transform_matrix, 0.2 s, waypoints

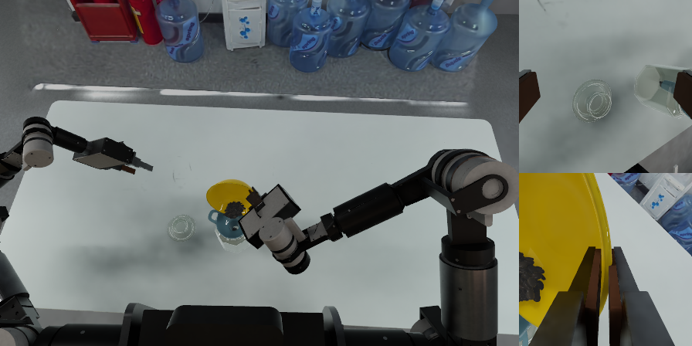R 400 -29 287, 75 32 -58, 59 -72 37, 3. L 489 314 237, 6 -56 -83, -14 -83 55, 74. Camera 30 -46 1162, 44 0 -90, 2 -100 1
right matrix: 0.293 0.590 0.752 0.400 0.621 -0.716 0.319 -0.029 0.727 0.374 -0.577 0.287; gripper: 0.003
left matrix: 0.989 -0.136 0.062 0.489 -0.079 -0.825 -0.559 0.314 0.128 0.548 -0.827 0.237; gripper: 0.074

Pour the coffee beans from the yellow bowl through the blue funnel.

right matrix: 0.273 0.571 0.774 0.397 0.619 -0.720 0.313 -0.028 0.736 0.394 -0.550 0.287; gripper: 0.000
left matrix: 0.989 -0.135 0.062 0.489 -0.077 -0.825 -0.559 0.314 0.127 0.548 -0.827 0.237
